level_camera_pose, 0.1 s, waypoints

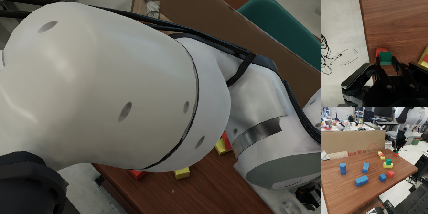R 226 745 226, 0 100 -1, -62 0 79, 37. Camera 792, 0 88 48, 100 0 0
R556686307500600499438500579037

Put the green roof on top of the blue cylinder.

R556687307500600500439500579000
